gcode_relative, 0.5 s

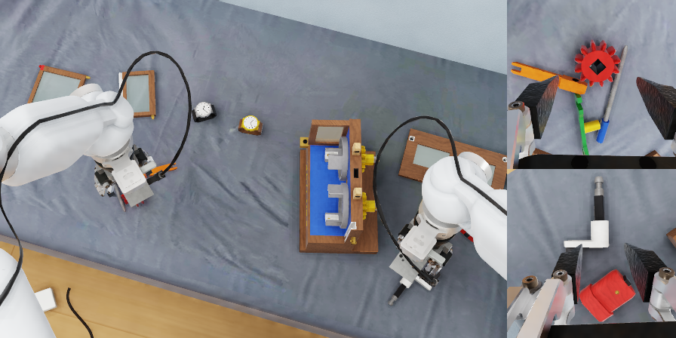R 420 -147 64, -20 -4 -98, 40 91 -12, 37. L 430 397 67, -1 -1 -100, -74 67 0, 66. Camera 85 59 1417, 31 9 -95, 27 -96 0

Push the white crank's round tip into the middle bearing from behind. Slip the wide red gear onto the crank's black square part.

T1 G91 G1 X-5.2 Y-1.8 Z-23.6 A1.1 B-1.1 C0.3 S37.6
T2 G91 G1 X-1.0 Y0.4 Z-21.2 A-0.1 B-0.5 C-0.3 S66.5
